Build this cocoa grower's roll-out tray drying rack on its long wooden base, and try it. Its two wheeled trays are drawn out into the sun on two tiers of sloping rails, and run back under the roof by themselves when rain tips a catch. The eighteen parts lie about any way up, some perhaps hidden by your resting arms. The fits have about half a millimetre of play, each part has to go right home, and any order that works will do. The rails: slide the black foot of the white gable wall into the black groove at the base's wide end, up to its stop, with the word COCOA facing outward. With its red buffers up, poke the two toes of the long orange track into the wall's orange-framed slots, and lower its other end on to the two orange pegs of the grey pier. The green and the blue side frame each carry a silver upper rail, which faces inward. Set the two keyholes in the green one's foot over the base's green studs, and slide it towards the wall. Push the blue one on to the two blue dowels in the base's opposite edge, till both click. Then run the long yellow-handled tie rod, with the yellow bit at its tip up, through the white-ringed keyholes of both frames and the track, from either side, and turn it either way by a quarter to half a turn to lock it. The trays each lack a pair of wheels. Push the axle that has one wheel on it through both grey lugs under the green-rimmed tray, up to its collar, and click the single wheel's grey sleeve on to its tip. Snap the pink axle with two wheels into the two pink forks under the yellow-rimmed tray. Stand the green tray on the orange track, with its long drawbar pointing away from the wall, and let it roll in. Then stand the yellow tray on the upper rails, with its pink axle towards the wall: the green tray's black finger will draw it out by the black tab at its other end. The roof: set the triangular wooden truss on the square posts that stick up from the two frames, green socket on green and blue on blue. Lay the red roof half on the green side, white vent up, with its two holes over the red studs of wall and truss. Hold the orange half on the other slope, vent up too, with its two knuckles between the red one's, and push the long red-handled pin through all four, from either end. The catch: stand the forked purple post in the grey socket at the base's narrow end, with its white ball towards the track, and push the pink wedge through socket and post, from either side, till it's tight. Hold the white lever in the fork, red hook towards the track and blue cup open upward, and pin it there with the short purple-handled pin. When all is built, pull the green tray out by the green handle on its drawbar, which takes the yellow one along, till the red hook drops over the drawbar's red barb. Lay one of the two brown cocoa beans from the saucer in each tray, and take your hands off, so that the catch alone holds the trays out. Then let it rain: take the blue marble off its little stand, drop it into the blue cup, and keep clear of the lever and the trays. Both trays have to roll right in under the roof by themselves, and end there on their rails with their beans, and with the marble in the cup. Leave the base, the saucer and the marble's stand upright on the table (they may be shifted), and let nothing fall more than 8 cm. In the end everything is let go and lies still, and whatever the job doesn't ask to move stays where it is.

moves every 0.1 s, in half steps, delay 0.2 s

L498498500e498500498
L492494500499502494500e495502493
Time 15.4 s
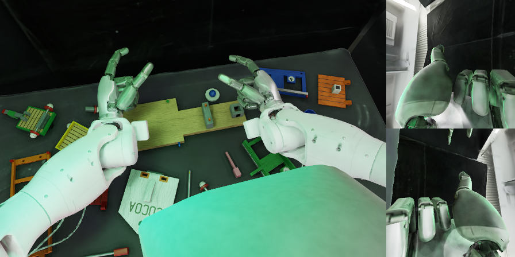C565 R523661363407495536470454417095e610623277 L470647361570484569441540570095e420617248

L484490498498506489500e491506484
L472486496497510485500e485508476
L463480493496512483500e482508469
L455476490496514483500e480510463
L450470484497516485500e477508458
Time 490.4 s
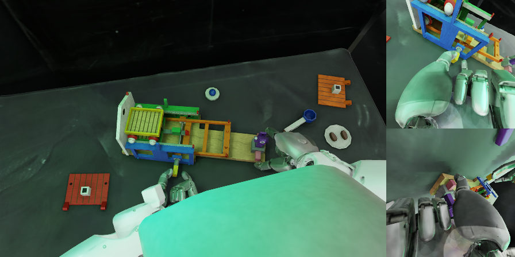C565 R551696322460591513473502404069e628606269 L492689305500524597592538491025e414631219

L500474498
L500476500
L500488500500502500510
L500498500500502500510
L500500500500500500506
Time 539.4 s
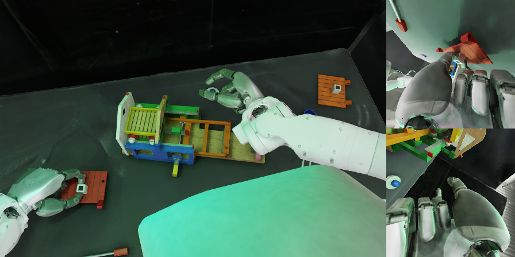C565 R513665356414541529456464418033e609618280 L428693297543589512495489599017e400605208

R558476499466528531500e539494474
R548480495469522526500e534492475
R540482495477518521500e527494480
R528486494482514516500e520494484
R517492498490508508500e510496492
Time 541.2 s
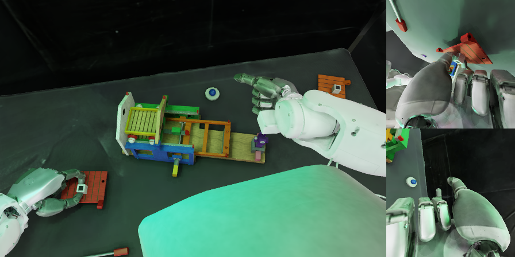C565 R533659358414521547460415466033e621618271 L428693297543589512495489599017e400605208

R523516516478518526500e500512492
R525518516477520530500e500514492
R529520517474522531500e500516490
R533520518472524531500e498516489
R535520518472526535500e501516488
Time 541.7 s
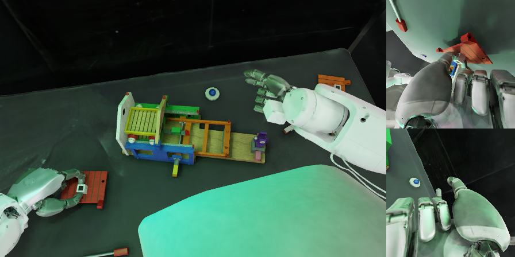C565 R539664361419513557477403489033e621620269 L428693297543589512495489599017e400605208

R539520519473528537500e501516488
R543520518473530539500e501516486
R547520519472532541500e501518486
R551522520472534541500e500518484
R555522519474534541500e500516484
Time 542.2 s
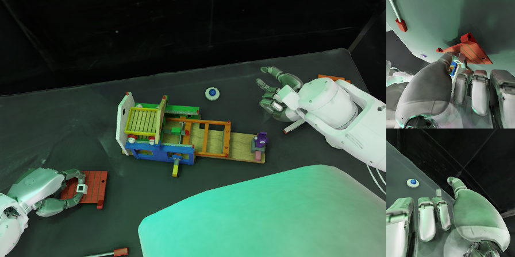C565 R550669366434505575512402517033e621625266 L428693297543589512495489599017e400605208

R558522515476534544500e502516482
R562524514476536544500e502516482
R565526513474538541500e500516482
R567526511476538542500e500514482
R570526508478538542500e502514482
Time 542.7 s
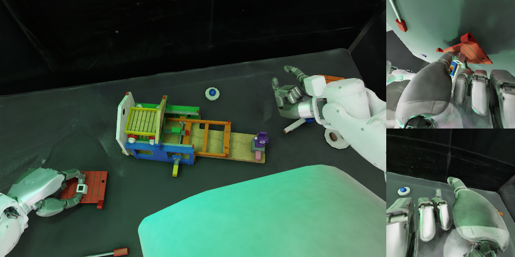C565 R565674371460504592556422528033e622629261 L428693297543589512495489599017e400605208

R572526506480538541500e502514482
R573528502480538541500e502512482
R574528501481536539500e502512482
R572528498484536535500e502512482
R569528493484534533500e502510482
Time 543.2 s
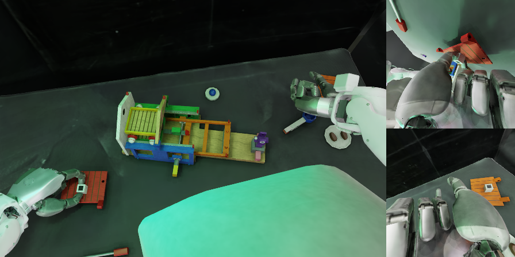C565 R584681372491514599589456514033e622632257 L428693297543589512495489599017e400605208

R566526490487532532500e502508484
R561524492489530530500e502508484
R558524491489528528500e501508486
R552520489490524524500e501506488
R546518488491522521500e503504488
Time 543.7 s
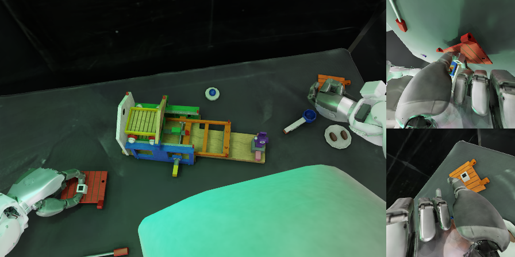C565 R601687371515527595598485489033e623635252 L428693297543589512495489599017e400605208

R539516491494518517500e502504490
R532512493495514513500e500504492
R522508495496510509500e499502494
R512506494499506506500e501502496
R505502497e500500498
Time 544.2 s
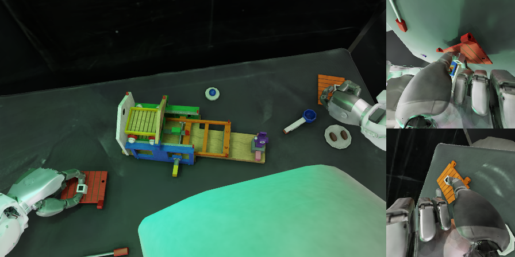C565 R611691369525537590596500473033e623636250 L428693297543589512495489599017e400605208

R500500500
hold
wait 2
L500488500
L500476500
L500476502
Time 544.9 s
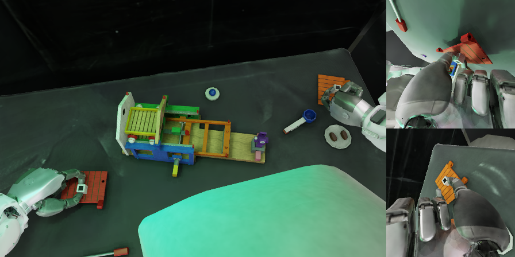C565 R612692368526537589596502471033e623636249 L428692296543589512496489599017e400604208

L500488502
hold
hold
hold
L501492506e500498500
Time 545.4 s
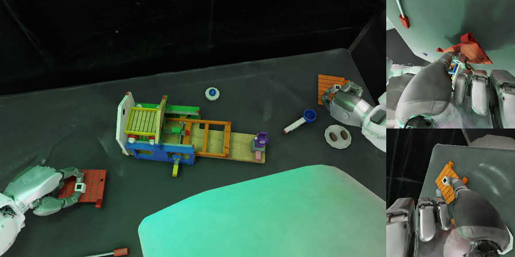C565 R612692368526537589596502471033e623636249 L428689297543589512496489599017e400602207

L503474521498498498490e500496502
L509450539495494495490e499492506
L515426551493494494490e498488508
L520408554491494494490e498486510
L525396551490496491490e498484510
L529388542489500493490e498484510
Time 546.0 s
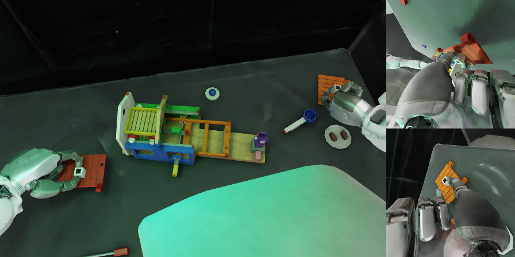C565 R612692368526537589596502471033e623636249 L430677305546588509491494599017e399600208

L531388528489502495490e498484508
L529394515491504496490e499484506
L525410506492506498490e499486504
L520432501494506499490e499490504
L513460499496504499490e500494502
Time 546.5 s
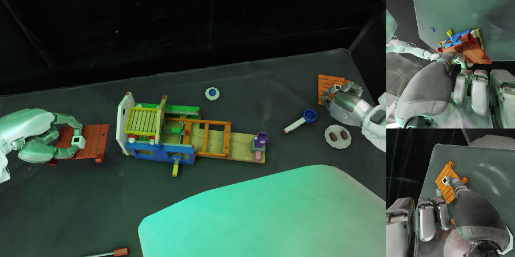C565 R612692368526537589596502471033e623636249 L438649313551586499492505600017e399596210

L504484499e500498500
hold
hold
hold
hold
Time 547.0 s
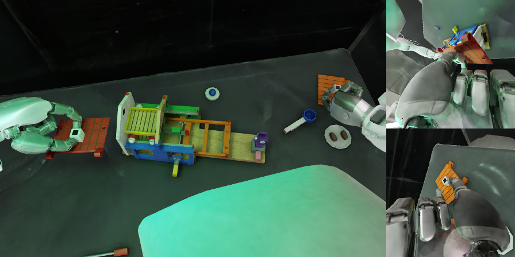C565 R612692368526537589596502471033e623636249 L440641313551586496495507600017e399595211

L503500505498500500490e501502506
L512498519493500494490e502508525
L526492537490500491490e507512551
L539484552486504491490e512510573
L550474559483508494490e518498590
L554462562484510498490e525480596
L551452557485512505490e530466593
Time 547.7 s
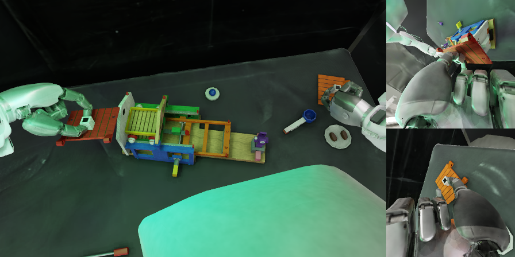C565 R612692368526537589596502471033e623636249 L446640321556582487497518598017e401596222

L542450549488510509490e531458581
L533454536491508510490e527458560
L517470522496504507490e519472535
L506486510e507488514
hold
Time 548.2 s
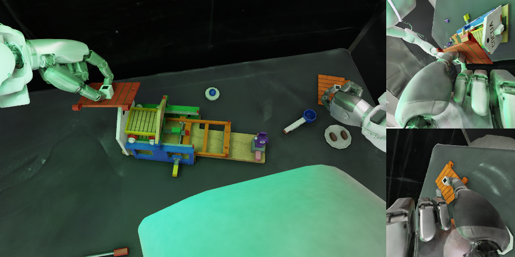C565 R612692368526537589596502471033e623636249 L457630333550582473503530595017e407589242

hold
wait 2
L503506505498500500490e506502510
L508522520496502501490e518504527
L517544535491504502490e534510549
L527558545489506504490e551514565
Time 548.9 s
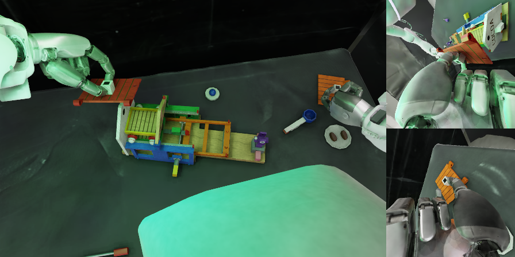C565 R612692368526537589596502471033e623636249 L457630335549582472503531595017e410588245

L536568547488506506490e563516572
L541570546490508508490e572518570
L542566540491508510490e575520565
L542554530492508508490e570516551
L534540520494506507490e559512538
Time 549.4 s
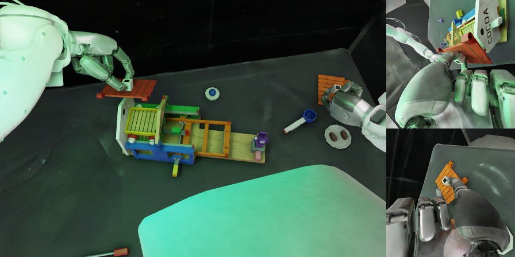C565 R612692368526537589596502471033e623636249 L464646346543582462505540592017e423591261

L522524511497504505490e534508520
L507510504e515504507
hold
hold
hold
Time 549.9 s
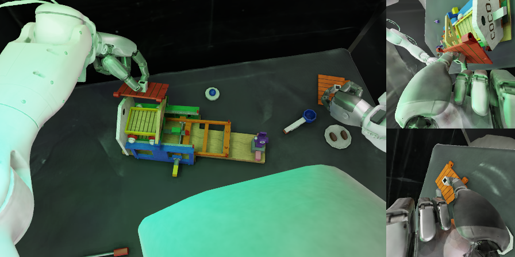C565 R612692368526537589596502471033e623636249 L470653350538582458507543590017e434594268

hold
L500502500
L500506498
L500508498
L500508498500498500490
L500506498
L500506498
L500506498
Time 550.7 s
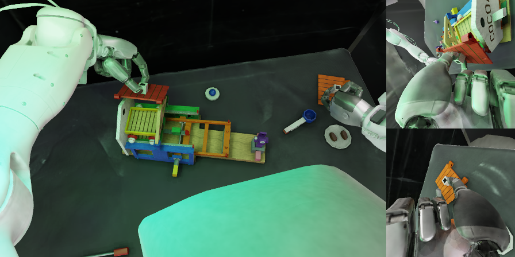C565 R612692368526537589596502471033e623636249 L470655350538582458506543590017e434595268

L500508498
L500506500
Le498490500
Le498490500
hold
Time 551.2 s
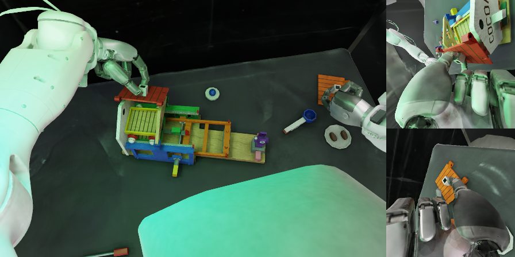C565 R612692368526537589596502471033e623636249 L470656349538582458506544590017e433595268

hold
hold
hold
hold
hold
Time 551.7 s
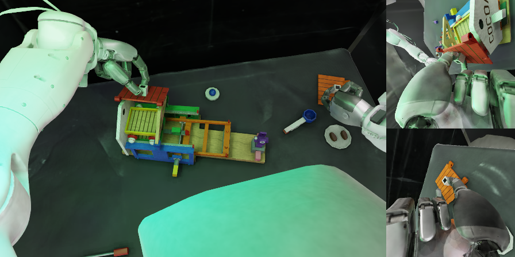C565 R612692368526537589596502471034e623636249 L470656349538582458506543590017e433594268

hold
L500500500500498498490
L500500498
L499504496
L499506496
L498506498
L498506498
L499506496
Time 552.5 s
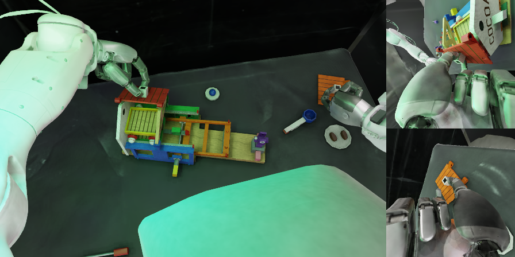C565 R612692368526537589596502471034e623636249 L470657349539582458506543590017e433595267

L499506496
L499506496
L501506496
L501506496e493490496
L499506496e493490496
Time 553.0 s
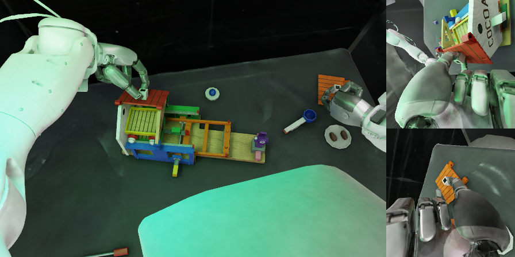C565 R612692368526537589596502471034e623636249 L470658348539582458506543590017e432595267

L498504498
L499504496
L500502498
hold
hold
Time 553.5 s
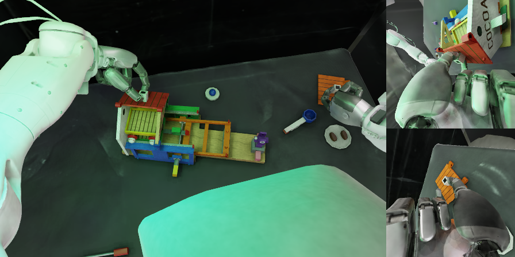C565 R612692368526537589596502471034e623636249 L469659347539582458506543590017e431594266

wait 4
L500502500502498500514
L500502500502498500506
hold
hold
hold
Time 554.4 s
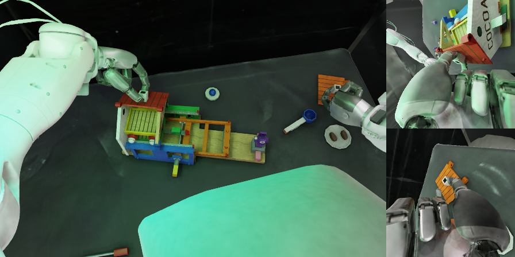C565 R612692368526537589596502471034e623636249 L469660347539582459505543590022e431594266

hold
hold
L496498499500500500509
L494498501498500500509
L496498501498500500505
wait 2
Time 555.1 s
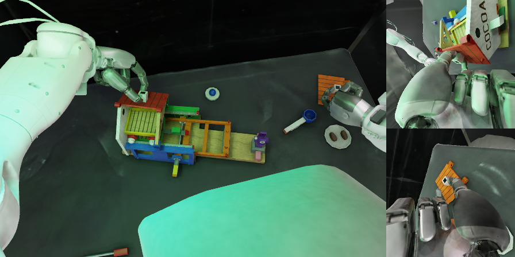C565 R612692368526537589596502471034e623636249 L469660347539582459505543590027e431594266

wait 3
L495498503
L488496506
L487496505
L488496506
L491496504
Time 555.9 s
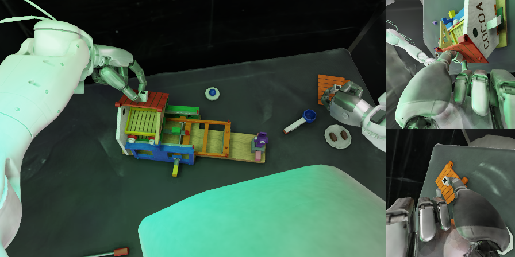C565 R612692368526537589596502471034e623636249 L467659348540582458505543590027e432594267

L491496504
L491498504
L493498503
L493498503
L493498503
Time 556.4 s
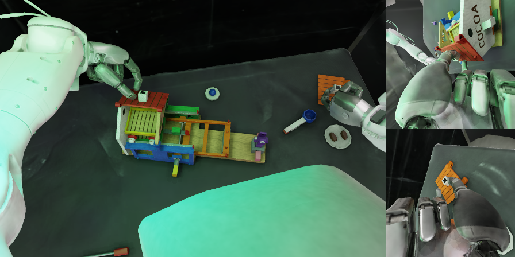C565 R612692368526537589596502471034e623636249 L465658349540582458505543590027e433594267

L495498503
L493498503
L493498503
L493498503
L495498503
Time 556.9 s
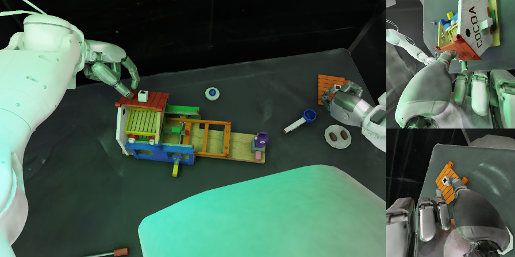C565 R612692368526537589596502471034e623636249 L463657350540582458505543590027e434594268

L493498503
L493498503
L493498505
L497498503
hold
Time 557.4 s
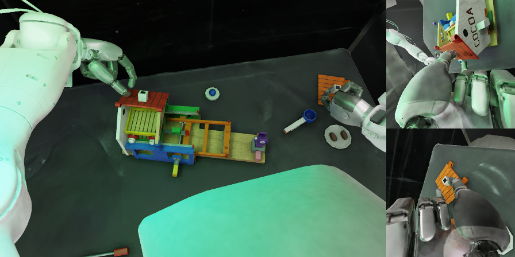C565 R612692368526537589596502471034e623636249 L461657351540582459505543590027e435594268

hold
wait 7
L498498498e495498497
L497494497502502502500e489492495
L493488494503502507500e483484492
L492482490502502511500e475476486
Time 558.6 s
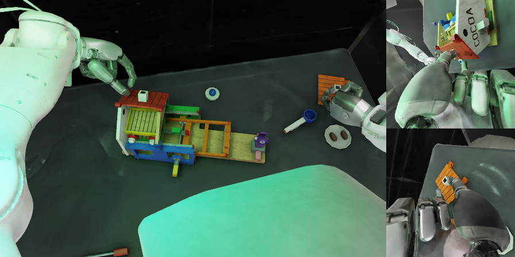C565 R612692368526537589596502471034e623636249 L461656350539582458505543590027e434593268

L489478485503502513500e469470483
L488474479503502515500e464464477
L486472472502502517500e461462473
L486470464502502517500e459460466
L486470456504502517500e456460459
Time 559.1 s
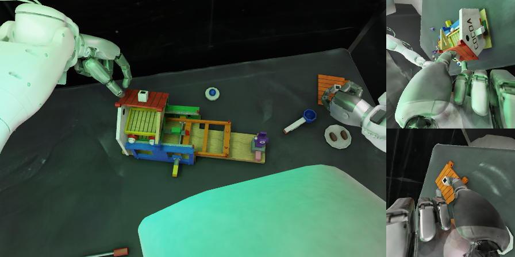C565 R612692368526537589596502471034e623636249 L459651346528587459502542591027e427586264

L485470447504502519500e455460455
L489472440504502519500e458462451
L490474434504504519500e461466448
L493478431504504517500e463470446
L496480429505502515500e465476445
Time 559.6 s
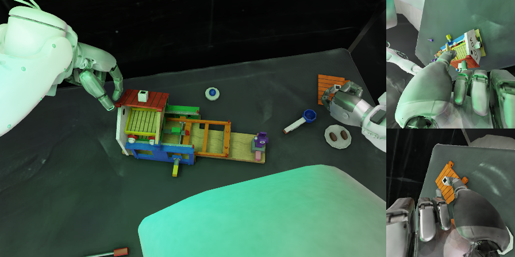C565 R612692368526537589596502471034e623636249 L456644332511592461498539592027e416576253

L498480430505502515500e469480446
L501484433505504513500e474484451
L504486437506504512500e478488454
L504488446504504509500e482494461
L502492455503502507500e485496468
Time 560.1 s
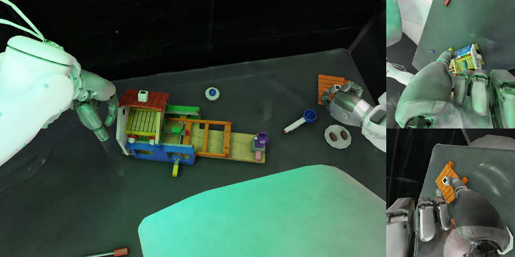C565 R612692368526537589596502471034e623636249 L456639314496594465496535594027e408570240

L502494466503502505500e489498475
L503496480e495498487
L501498494e499500496
hold
hold
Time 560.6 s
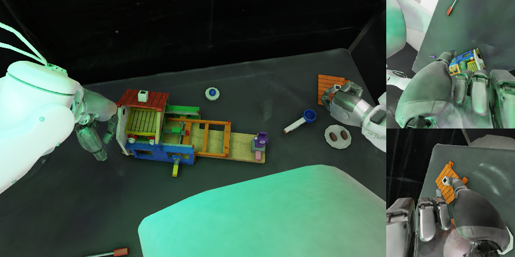C565 R612692368526537589596502471034e623636249 L457638305490594467497532595027e405569233

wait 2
L496510499e498504500
L488538497504496501500e493518494
L481576492508494502500e487536487
L476606480510492500500e482550479
L473626465511490498500e479558466
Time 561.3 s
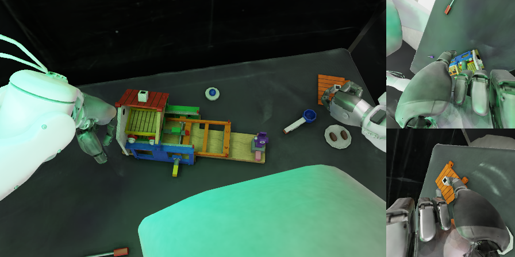C565 R612692368526537589596502471034e623636249 L456643304491595470495530595027e404572231

L473634447513490499500e479560456
L480634428515492497500e482558445
L488622409515492495500e484550435
L496606394513494495500e489538430
L505584390514494493500e493526431
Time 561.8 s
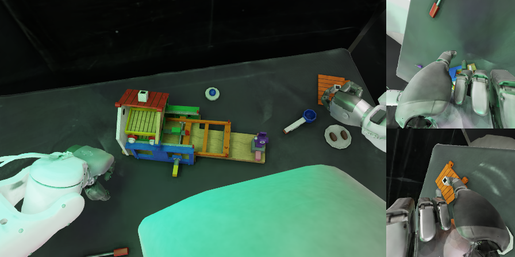C565 R612692368526537589596502471034e623636249 L450676292494598482488517598027e400586221

L511562390512494491500e497514432
L515540399510496490500e499502440
L515522415508498492500e501496451
L515512436508498494500e502494466
L509506461505498497500e501496480
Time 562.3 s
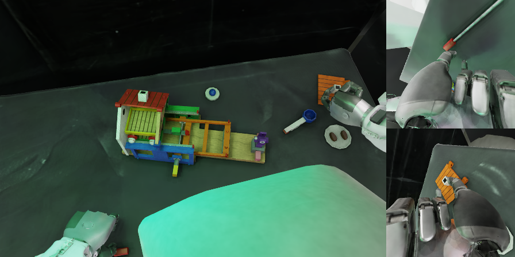C565 R612692368526537589596502471034e623636249 L452693265501600494484506599027e398591204

L504502484e500498492
hold
hold
hold
hold
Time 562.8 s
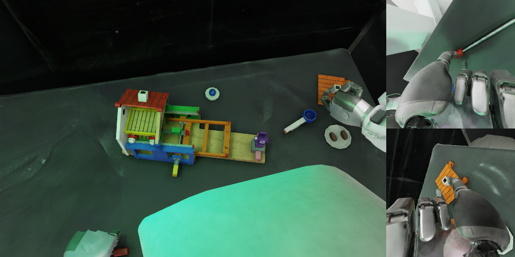C565 R612692368526537589596502471034e623636249 L453694258503600497483503599027e398591200

L503504503
L508510502500500498500
L510512500
L510512500
L508512502
L504508501
L504506499
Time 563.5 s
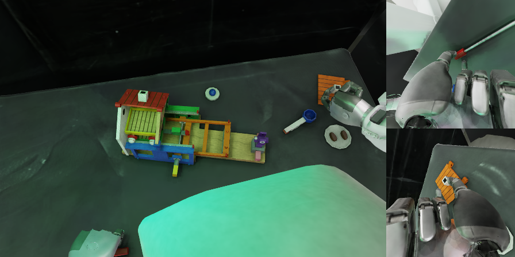C565 R612692368526537589596502471034e623636249 L455696259504600498484503599027e398593203

L506506499500500498500
L506508501
L504508501
L504506499
L506506499
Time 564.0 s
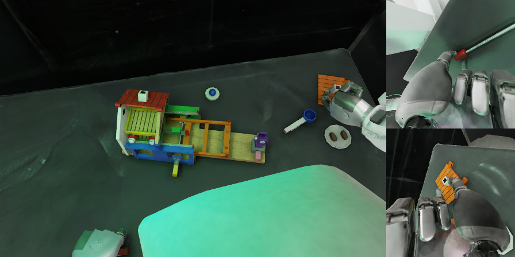C565 R612692368526537589596502471034e623636249 L456698259505600498484503599027e398594205

L506506501
L504506501502500498500
L504506499
L502506498
L504504501500500500490
